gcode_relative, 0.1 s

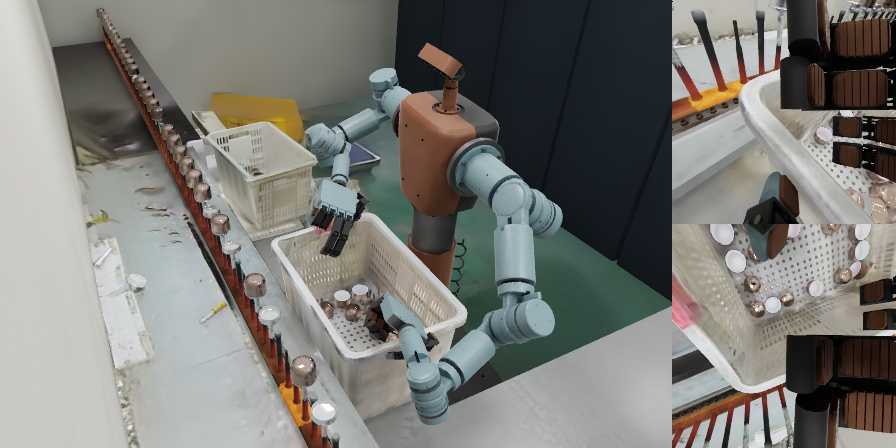R 359 57 355, 22 -26 -94, -72 -69 2, 91, tips -75 -59 118, -99 -161 117, -77 -177 113, -14 -82 62, 5 -92 54. L 362 422 284, 60 -3 -80, -3 -100 2, 51, tips -74 74 108, -80 135 114, -57 146 113, -12 82 61, 8 91 53. Camera 784 1241 1264, -28 -78 -56, -94 34 0

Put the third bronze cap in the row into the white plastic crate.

T1 G91 G1 X0.0 Y0.0 Z0.0 A0.0 B0.0 C0.0 S94.3
T2 G91 G1 X-0.1 Y-0.5 Z5.2 A0.0 B0.0 C0.0 S79.3
T2 M100 (thumb) -0.9 -3.8 2.7
T2 M100 (index) -4.6 10.4 1.1
T2 M100 (middle) -4.3 10.7 0.7
